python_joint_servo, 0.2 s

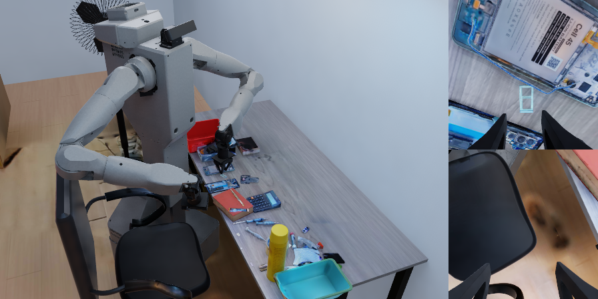R joints -41 -71 65 109 -2 -2 71, 422 -277 132, -18 33 -93, 87 49 0, 59. L joints 43 51 -90 -123 -52 -22 76, 293 104 39, 0 0 -100, 18 98 0, 31. Camera 1248 -1262 1309, -47 68 -56, 82 57 0
right.servo_j([-0.715, -1.245, 1.143, 1.903, -0.032, -0.037, 1.241])
right.gripper.move(0.059)
left.servo_j([0.751, 0.885, -1.574, -2.148, -0.903, -0.390, 1.326])
left.gripper.move(0.031)

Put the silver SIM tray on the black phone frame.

right.gripper.move(0.060)
left.servo_j([0.740, 0.881, -1.576, -2.127, -0.927, -0.384, 1.310])
